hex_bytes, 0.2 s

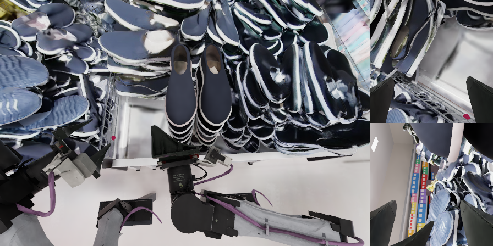R -55 382 112, -17 -1 99, 1 100 2, 71. L -224 406 116, 65 30 70, 41 63 -66, 80. Camera 764, 2 94 35, 100 -3 0

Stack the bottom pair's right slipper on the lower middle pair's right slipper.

7FF7FF8058008008002B480080080080080080014B
